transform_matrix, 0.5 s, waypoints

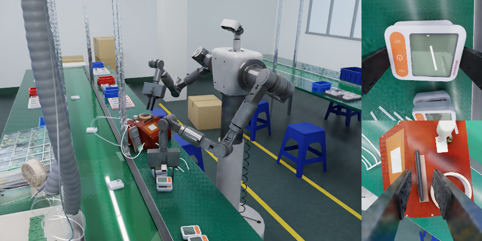R 397 -452 241, 34 24 -91, 57 -82 0, 26. L 500 195 51, 0 -1 -100, 96 -27 0, 81. Camera 952 1674 949, -33 -88 -34, -94 35 0
right matrix: 0.748 0.570 0.340 0.397 0.518 -0.822 0.239 -0.452 0.415 -0.003 -0.910 0.241; gripper: 0.026
left matrix: 0.270 0.963 -0.003 0.500 0.963 -0.270 -0.009 0.195 -0.009 0.000 -1.000 0.051; gripper: 0.081

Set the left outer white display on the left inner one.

right matrix: 0.754 0.564 0.336 0.396 0.513 -0.826 0.233 -0.452 0.409 -0.003 -0.913 0.241
left matrix: 0.267 0.964 -0.005 0.500 0.964 -0.267 0.001 0.195 -0.001 -0.005 -1.000 0.049; gripper: 0.094
